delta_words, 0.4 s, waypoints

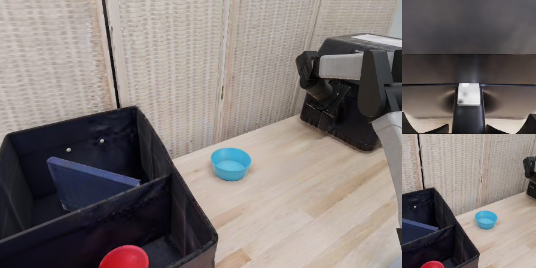R 437 391 828, 72 53 44, 51 1 -86, 53. Camera 491, 1 50 87, 100 -2 0

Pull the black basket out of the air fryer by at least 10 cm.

R left 1 down 6 near 1 tipnear 1 close 40
